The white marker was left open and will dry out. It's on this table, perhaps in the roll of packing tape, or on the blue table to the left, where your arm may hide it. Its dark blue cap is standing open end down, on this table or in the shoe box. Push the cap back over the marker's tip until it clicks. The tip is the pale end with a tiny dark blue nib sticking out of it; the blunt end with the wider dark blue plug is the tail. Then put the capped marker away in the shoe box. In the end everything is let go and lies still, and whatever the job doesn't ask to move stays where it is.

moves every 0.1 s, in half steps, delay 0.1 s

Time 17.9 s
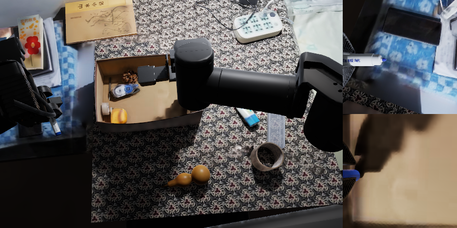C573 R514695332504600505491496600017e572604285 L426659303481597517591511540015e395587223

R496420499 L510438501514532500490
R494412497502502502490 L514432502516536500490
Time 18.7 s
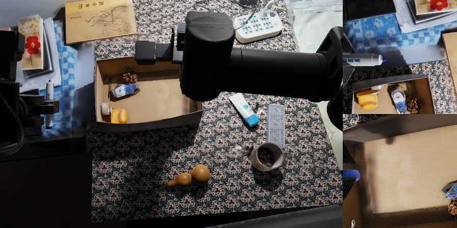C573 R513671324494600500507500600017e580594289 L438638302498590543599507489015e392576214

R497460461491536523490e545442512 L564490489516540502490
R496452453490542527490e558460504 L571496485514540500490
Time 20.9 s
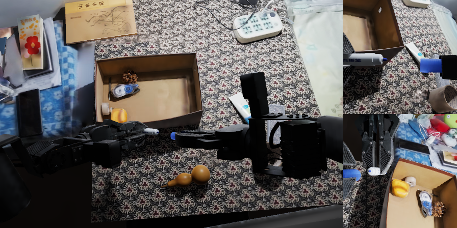C573 R507646285428566521569564535017e636607253 L487664293568564536507543410015e393585212

R491506495 L503508494
R496502497 L501504496
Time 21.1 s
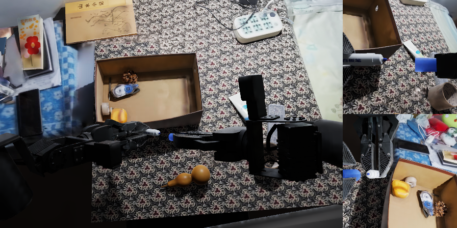C573 R506646284428566521568564534017e635608253 L488665293568564535507543410015e393586212

L499504496
L499504496
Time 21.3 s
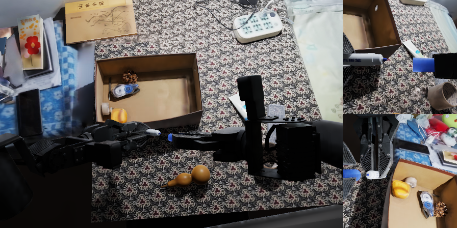C573 R506647284428566521569564534017e635609253 L488665293568564535507542410015e393586212

L499504496
L498504498
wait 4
R497500504
R497500506
R495502509
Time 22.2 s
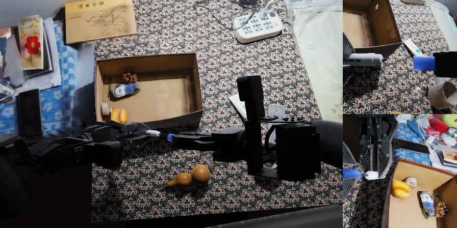C573 R506647284428566521568564534017e635609253 L488665293568564535507542409015e393586212

R491504509
R487508508
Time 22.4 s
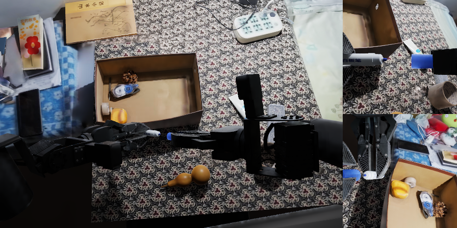C573 R505647285428566521568565534017e634610254 L488665293568564535507542409015e393586212

R487512506
R487512506
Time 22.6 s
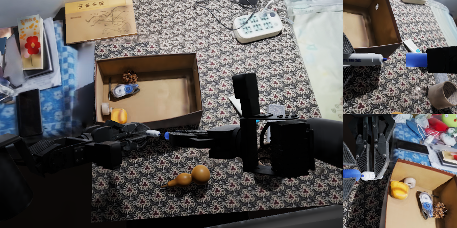C573 R504648286428566521568565534017e633610254 L488665293568564535507542409015e393586212

R487512504
R487512504
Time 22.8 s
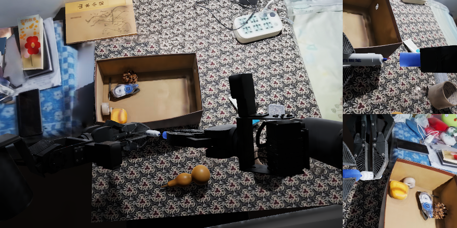C573 R502649286428566521569564534017e631612255 L488665293568564535507542409015e393586212

R485512504
R485512506
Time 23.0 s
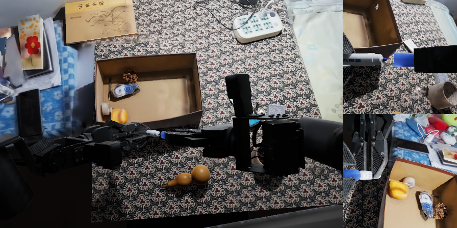C573 R501651287428566521569564534017e630613256 L487665293568564535507542409015e393586212

R485512506
R485512504
